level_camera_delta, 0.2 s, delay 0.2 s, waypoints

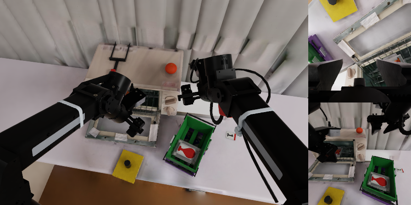R 143 552 390, -13 80 58, -98 0 -21, 65. L -85 626 322, 24 94 24, -72 1 69, 69. Camera 793, 0 84 53, 100 0 0

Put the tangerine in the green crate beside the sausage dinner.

R486499516501499500501 L488499506503491498501
